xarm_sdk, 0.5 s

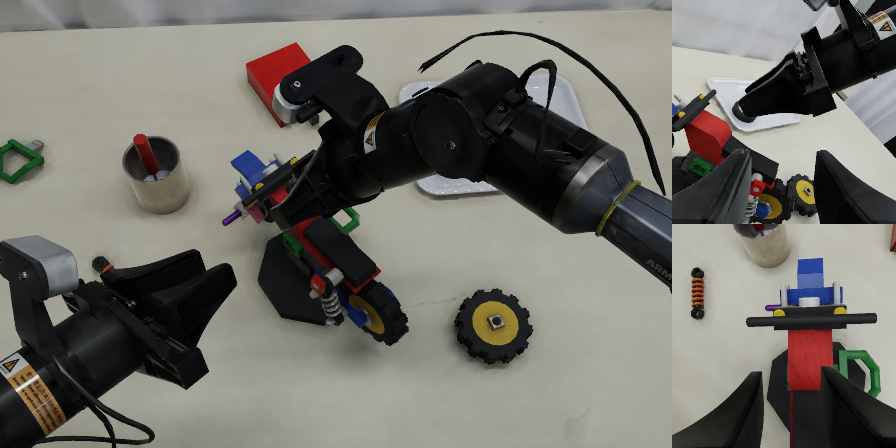R 313 11 226, 30 46 -84, 68 -72 -15, 30. L 195 99 280, 67 -70 -24, -53 -69 50, 37. Camera -6 20 737, 47 -5 -88, -4 -100 4
right.set_servo_cartesian([312.5, 11.4, 226.2, -169.8, -31.9, 38.1])
right.set_gripper_position(254)
left.set_servo_cartesian([195.4, 99.4, 280.0, 115.9, -56.3, 22.0])
left.set_gripper_position(314)

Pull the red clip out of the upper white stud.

right.set_servo_cartesian([245.5, -5.1, 212.9, -175.7, -25.1, 39.4])
right.set_gripper_position(256)
left.set_servo_cartesian([199.5, 88.3, 253.8, 121.2, -64.5, 11.5])
left.set_gripper_position(321)
